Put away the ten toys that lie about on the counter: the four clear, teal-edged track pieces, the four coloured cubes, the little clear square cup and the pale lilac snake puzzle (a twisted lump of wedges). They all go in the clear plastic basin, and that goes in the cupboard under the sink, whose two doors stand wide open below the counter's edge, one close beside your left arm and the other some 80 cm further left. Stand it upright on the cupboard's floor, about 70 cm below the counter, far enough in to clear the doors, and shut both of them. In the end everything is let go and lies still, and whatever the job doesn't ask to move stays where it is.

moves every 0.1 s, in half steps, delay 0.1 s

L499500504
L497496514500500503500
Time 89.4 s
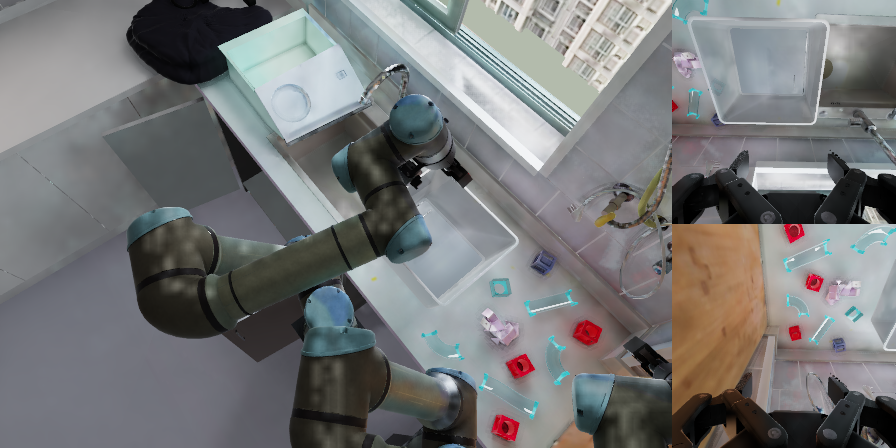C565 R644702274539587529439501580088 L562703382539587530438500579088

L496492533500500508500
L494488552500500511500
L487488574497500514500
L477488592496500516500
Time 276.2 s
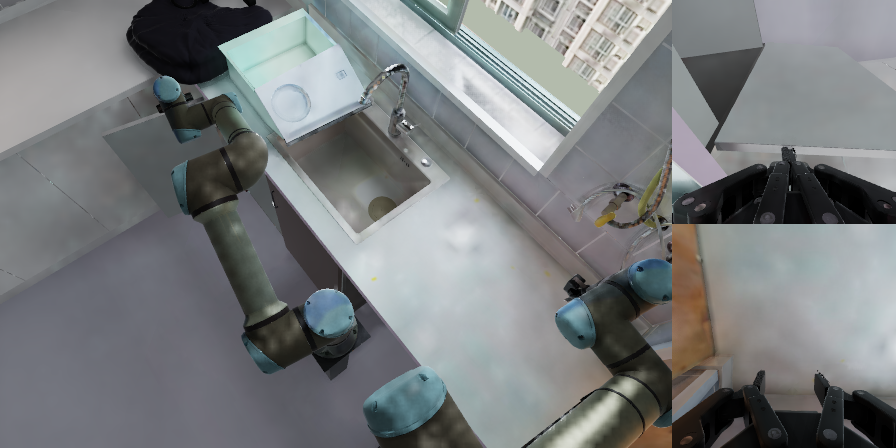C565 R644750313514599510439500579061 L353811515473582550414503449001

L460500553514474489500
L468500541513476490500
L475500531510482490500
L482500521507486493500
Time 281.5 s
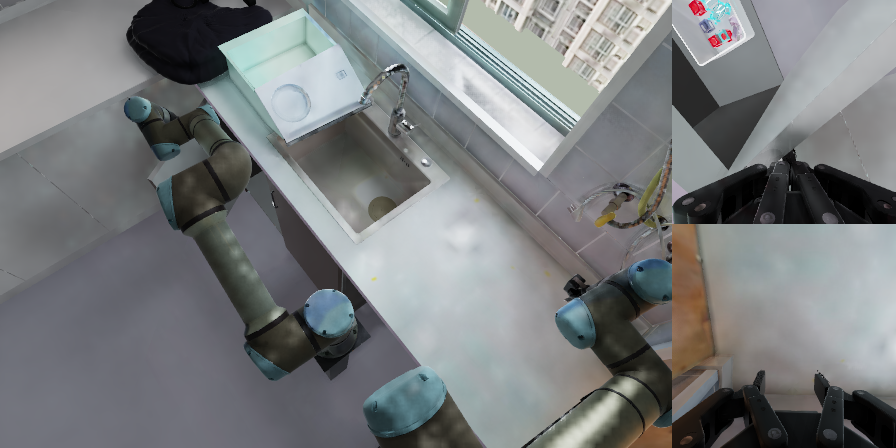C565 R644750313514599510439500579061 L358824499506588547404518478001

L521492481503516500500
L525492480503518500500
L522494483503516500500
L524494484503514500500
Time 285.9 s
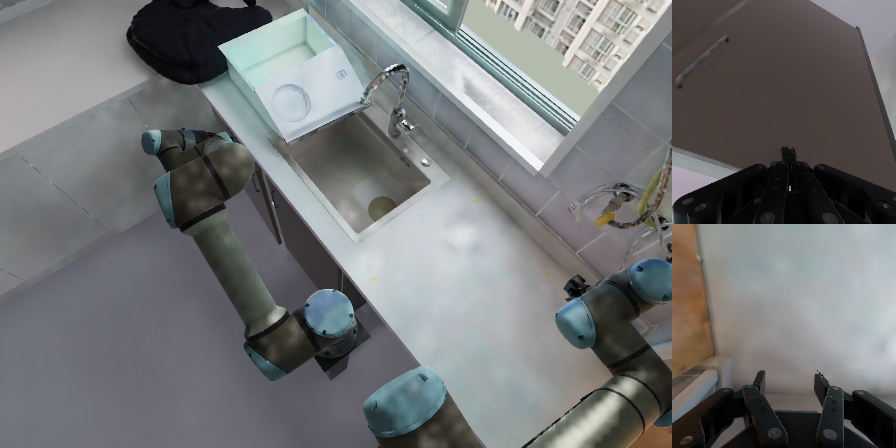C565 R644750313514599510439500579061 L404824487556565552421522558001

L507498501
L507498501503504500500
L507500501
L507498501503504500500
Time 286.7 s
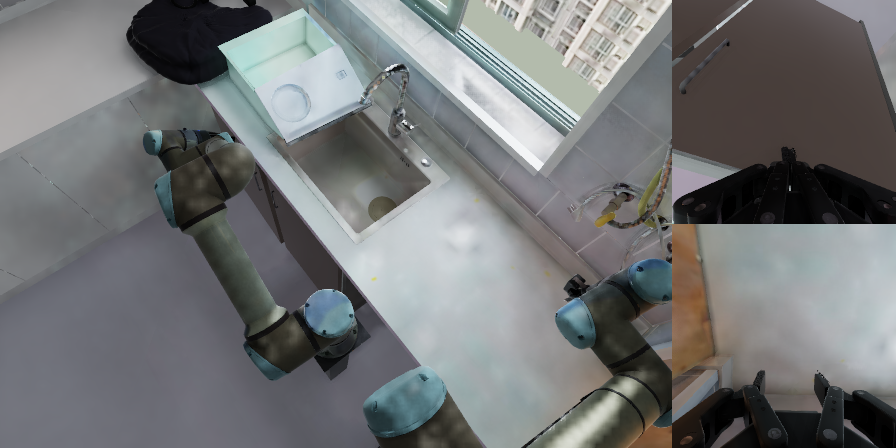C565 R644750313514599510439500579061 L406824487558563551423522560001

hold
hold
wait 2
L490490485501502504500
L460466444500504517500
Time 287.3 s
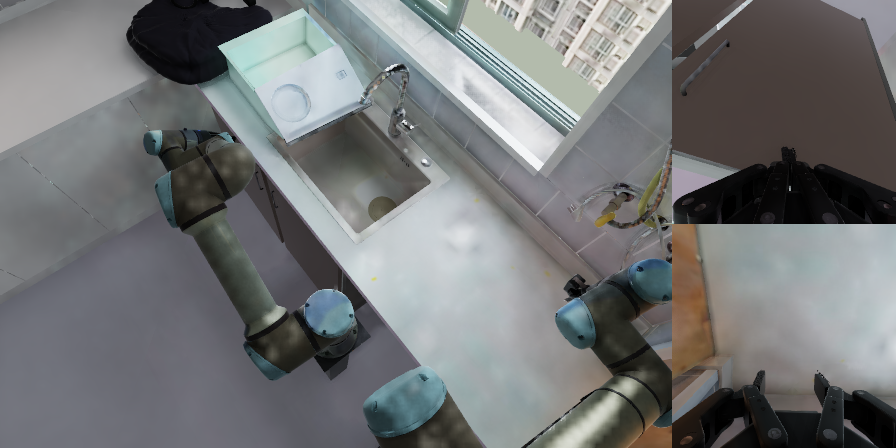C565 R644750313514599510439500579061 L407824487559563551424522561001

L426434386498508531500
L407412337495512542500
L416410312492518543500
L434422321492518537500
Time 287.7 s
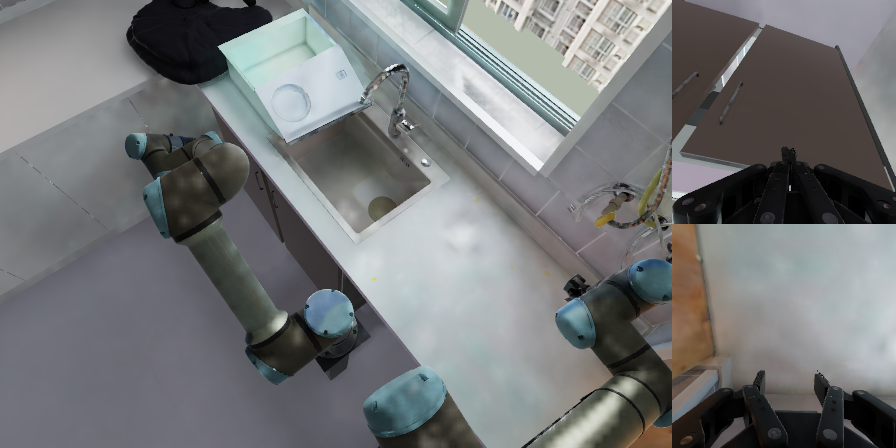C565 R644750313514599510439500579061 L395814466548574546425508565001

L462446370493514524500
L484474439497506511500
L496490484
hold
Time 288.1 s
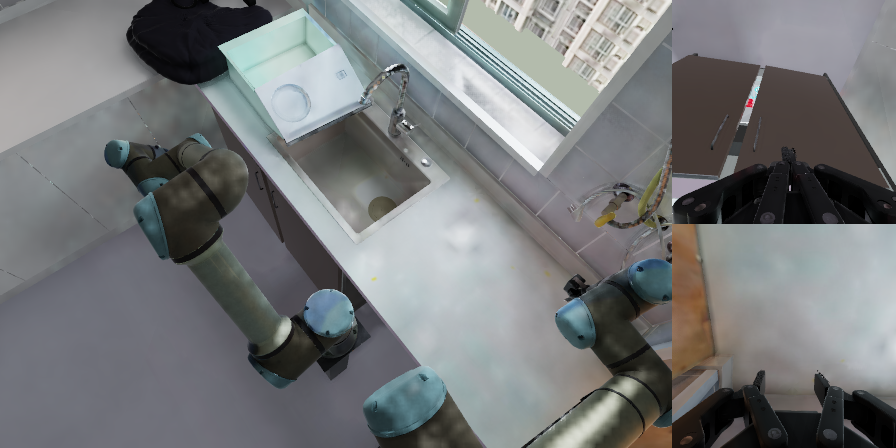C565 R644750313514599510439500579061 L388805445541582540429501570001

hold
hold
L499494499500500500540
L500490500500500500540
L500488500500500500540
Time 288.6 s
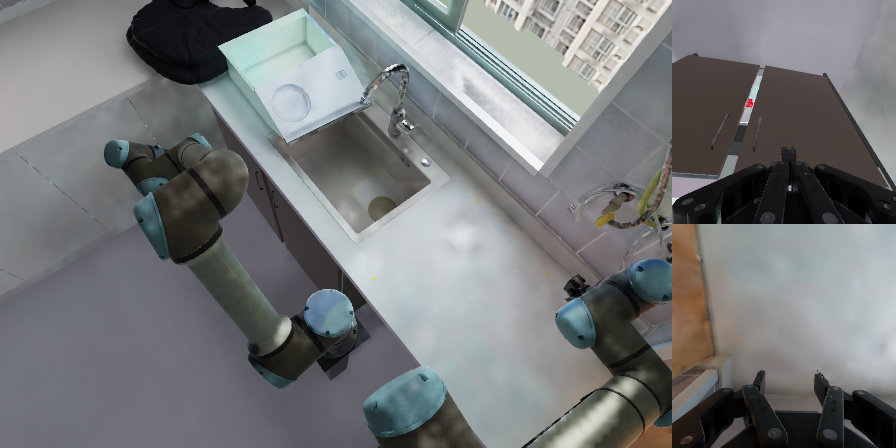C565 R644750313514599510439500579061 L388805445540582540429501570008

L499486501501500501540
L500486500500500500540
L500488500500500500540
L500488500500500500534
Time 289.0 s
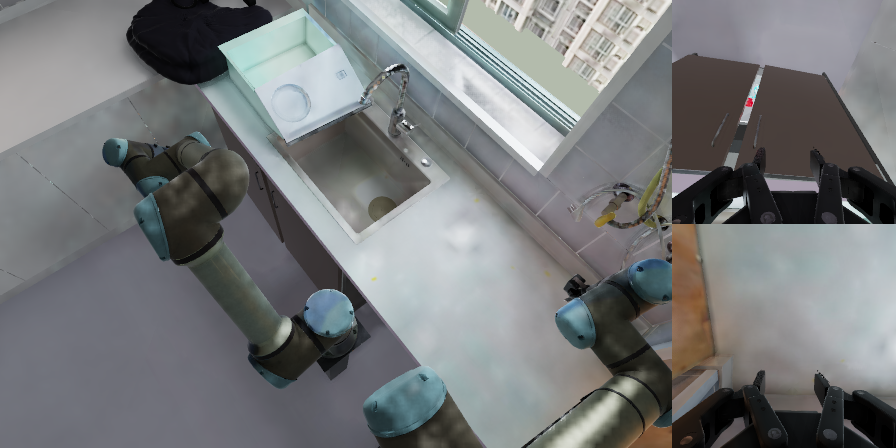C565 R644750313514599510439500579061 L388803445540582540429500570061

L499488501500500500521
L499486501500500500507
L500488500
L500490500
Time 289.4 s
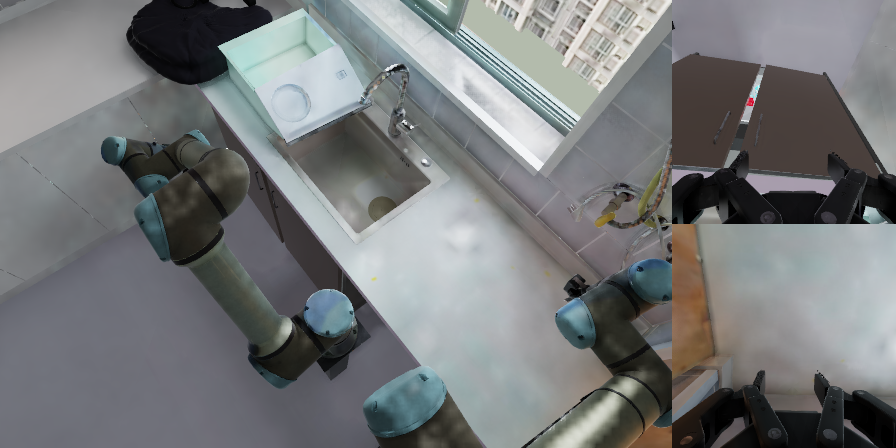C565 R644750313514599510439500579061 L388801445540582540429501570088

L500496500
hold
hold
hold
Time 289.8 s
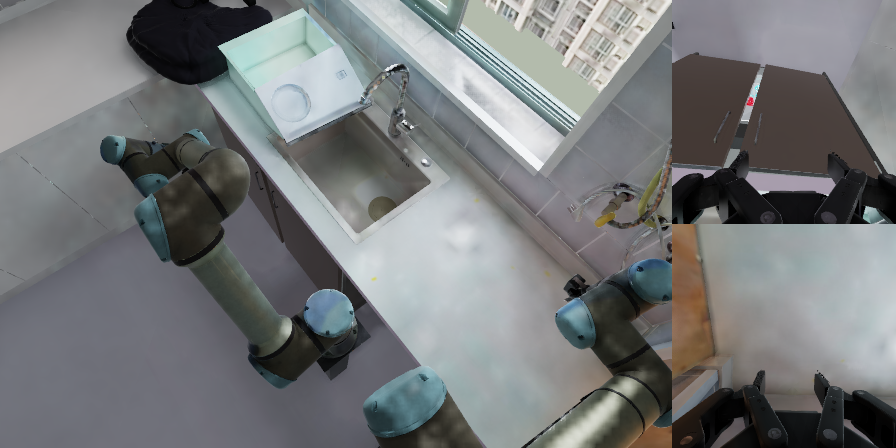C565 R644750313514599510439500579061 L388800445540582540429500570088

hold
hold
hold
hold
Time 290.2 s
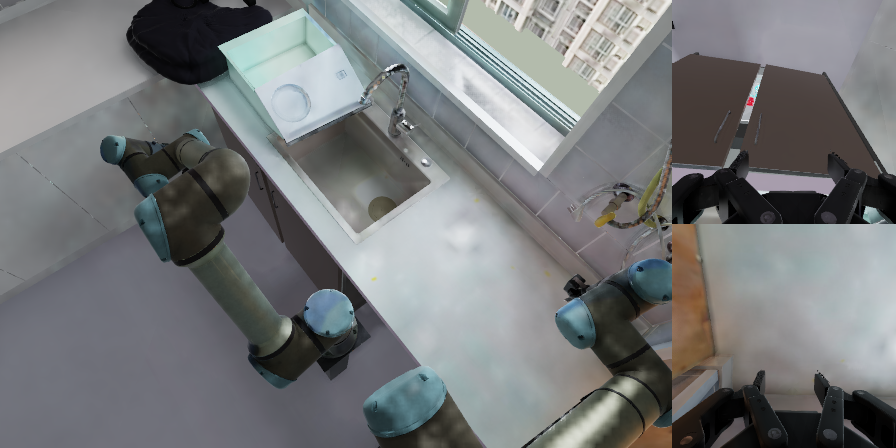C565 R644750313514599510439500579061 L388800445540582540429500570088

hold
hold
hold
hold
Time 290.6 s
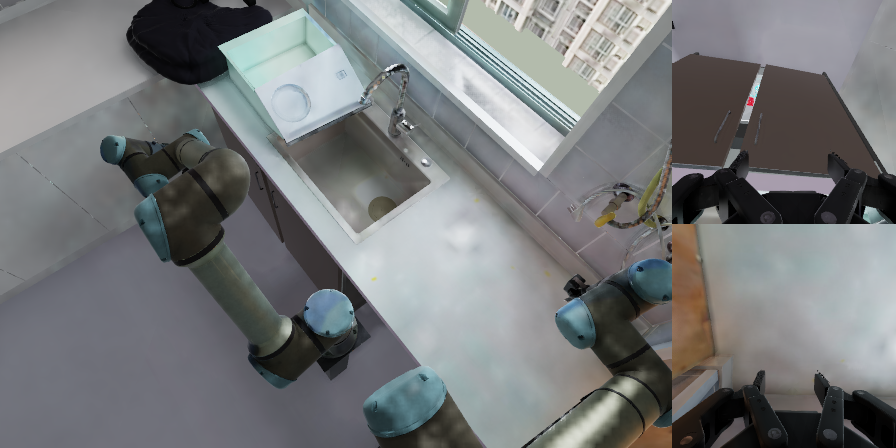C565 R644750313514599510439500579061 L388800445540582540429500570088

hold
hold
hold
hold
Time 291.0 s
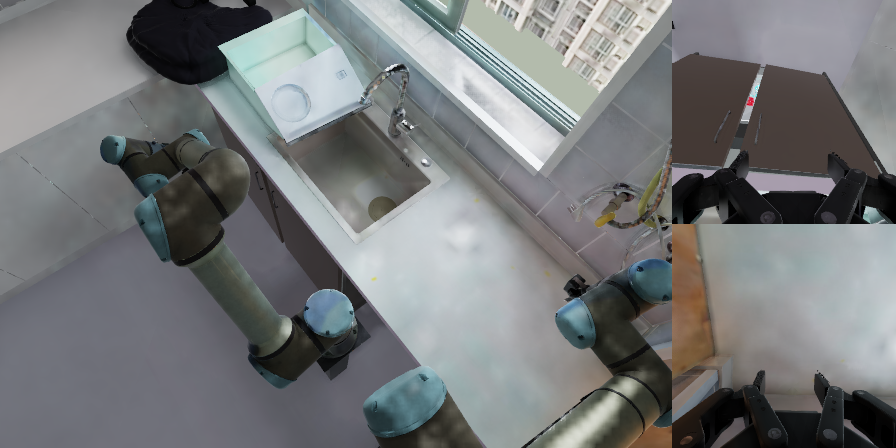C565 R644750313514599510439500579061 L388800445540582540429500570088

done
